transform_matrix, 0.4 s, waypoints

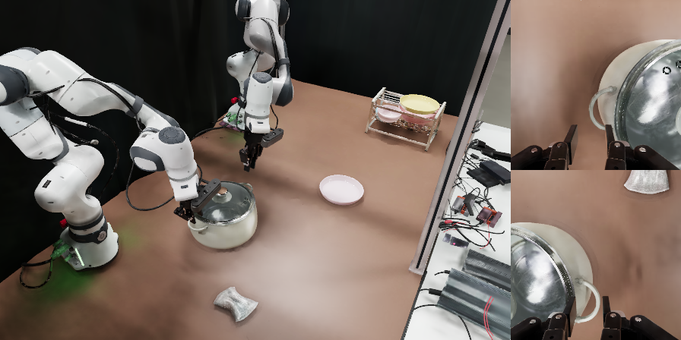R 313 -338 196, -1 17 -99, -8 -98 -17, 32. L 322 -18 198, -3 -19 -98, -5 -98 19, 34. Camera 983 -1078 1122, -41 69 -60, 86 51 0
right matrix: 0.997 -0.080 -0.007 0.313 -0.078 -0.983 0.168 -0.338 -0.021 -0.167 -0.986 0.196; gripper: 0.032
left matrix: 0.998 -0.050 -0.035 0.322 -0.056 -0.980 -0.189 -0.018 -0.024 0.191 -0.981 0.198; gripper: 0.034

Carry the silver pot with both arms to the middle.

right matrix: 0.998 -0.063 0.004 0.307 -0.063 -0.984 0.170 -0.352 -0.007 -0.169 -0.986 0.194; gripper: 0.031
left matrix: 0.998 -0.056 -0.011 0.322 -0.057 -0.983 -0.175 -0.019 -0.001 0.175 -0.984 0.194; gripper: 0.033
